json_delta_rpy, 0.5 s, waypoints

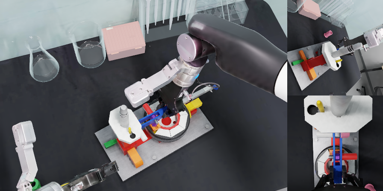R 500 -60 118, -10 29 -95, 95 31 -1, 18. L 360 104 196, 38 -76 -52, -20 -62 76, 19. Camera 93 86 1089, 42 -10 -90, -23 -97 0

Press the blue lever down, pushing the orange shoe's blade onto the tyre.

{"right": {"position": {"x": -1.7, "y": 5.7, "z": 20.6}, "rotation": {"roll": -13.9, "pitch": -4.5, "yaw": 1.2}, "grip": 0.00}, "left": {"position": {"x": 0.0, "y": 0.1, "z": -0.1}, "grip": 0.26}}
